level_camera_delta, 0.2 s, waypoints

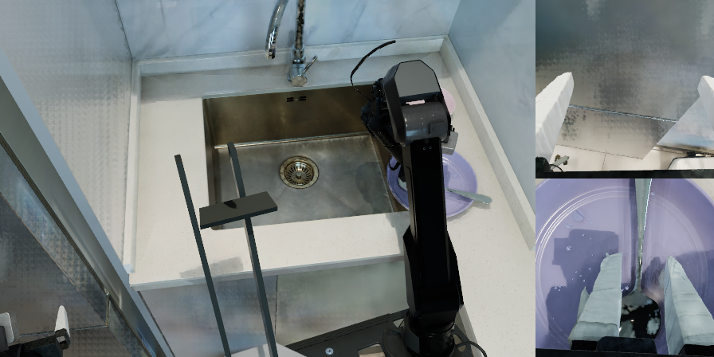R 360 938 622, 64 73 -24, -35 0 -94, 32. L -390 823 274, -28 38 88, 96 4 29, 101. Camera 970, 0 83 56, 100 0 0

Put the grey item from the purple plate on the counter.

R504504498500500500501
